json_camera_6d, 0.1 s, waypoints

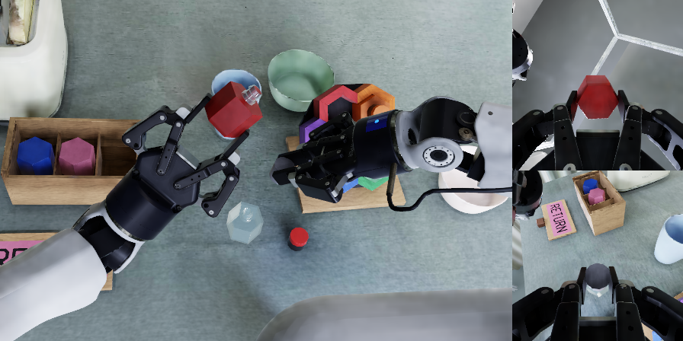R 39 -3 821, -81 20 55, 26 -72 64, 27. L -36 -57 698, 68 -68 -27, -73 -65 -20, 54. Camera 845, 13 -54 -83
{"right": {"position": [0.039, -0.003, 0.821], "rotation": [-0.528, -0.660, -0.534, 0.259, -0.724, 0.639], "gripper": 0.027}, "left": {"position": [-0.036, -0.057, 0.698], "rotation": [0.043, -0.333, 0.942, -0.733, -0.651, -0.197], "gripper": 0.054}}

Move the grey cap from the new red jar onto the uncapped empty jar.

{"right": {"position": [0.005, 0.029, 0.857], "rotation": [-0.626, -0.582, -0.519, 0.253, -0.781, 0.571], "gripper": 0.000}, "left": {"position": [-0.036, -0.057, 0.698], "rotation": [0.041, -0.332, 0.943, -0.733, -0.651, -0.197], "gripper": 0.012}}
